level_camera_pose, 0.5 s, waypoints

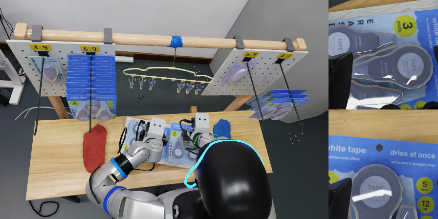R 271 838 303, 2 83 56, 100 -2 0, 64. L 118 836 285, 11 77 63, 98 0 -17, 64. Camera 939, 17 89 42, 98 -19 0
R568709326502583556600498500064 L529709321511577563598500483064

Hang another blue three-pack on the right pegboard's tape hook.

R564710326499584555600499502064 L530709321511577563598500482064
